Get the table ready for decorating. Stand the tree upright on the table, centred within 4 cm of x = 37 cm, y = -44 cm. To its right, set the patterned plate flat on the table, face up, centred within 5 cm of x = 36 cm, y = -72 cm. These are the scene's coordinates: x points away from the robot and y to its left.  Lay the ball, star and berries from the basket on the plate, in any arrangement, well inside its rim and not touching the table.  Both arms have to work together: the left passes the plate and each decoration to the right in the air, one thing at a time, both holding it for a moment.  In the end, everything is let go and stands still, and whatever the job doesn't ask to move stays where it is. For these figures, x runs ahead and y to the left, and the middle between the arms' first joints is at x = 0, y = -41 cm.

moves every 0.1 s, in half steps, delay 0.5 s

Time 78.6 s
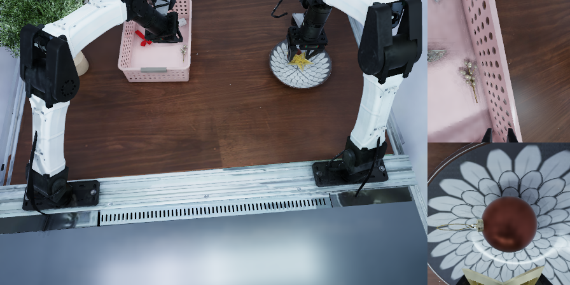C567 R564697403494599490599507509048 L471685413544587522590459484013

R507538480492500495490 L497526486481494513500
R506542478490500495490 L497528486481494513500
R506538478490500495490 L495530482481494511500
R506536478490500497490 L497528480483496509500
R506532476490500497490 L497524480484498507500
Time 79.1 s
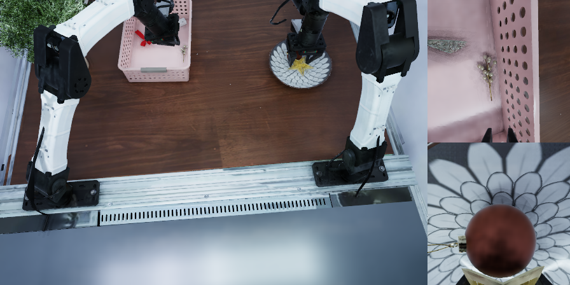C567 R565702404496599490599505509047 L469689414535592517594466492013

R506526476490500497490 L501518482488500505500
R506524478490500497490 L503514484490500503500
R506522478490500495490 L503516486490500503500
R506522476490500495490 L505514486490500503500
R506520478490500497490 L505514488492500501500
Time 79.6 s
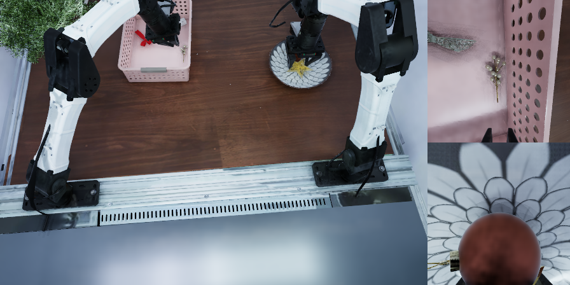C567 R565705404496599490599504509047 L468691414529595514596471497013

R505514484492502497490 L503512490494500500500
R503504492 L501504492
L500504494
L498504496
L500502496
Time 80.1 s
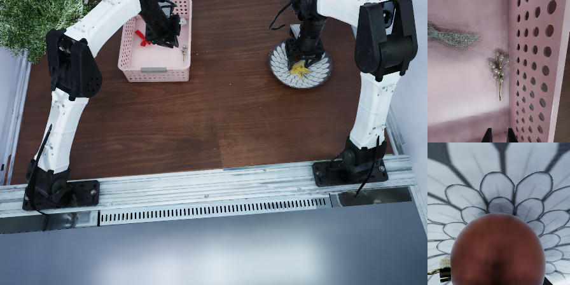C567 R565707402497599488599504509047 L468692414528595511596472498013

hold
L502496500
L502494502
L502494502
L504490504
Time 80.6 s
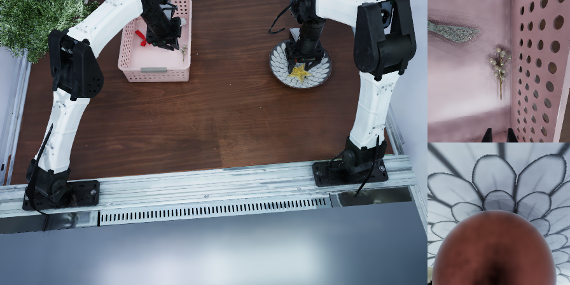C567 R565708401498599487599503509047 L468693413527596510596473499013

L502490504
L502490504
L502490504
L502490504
L502492504
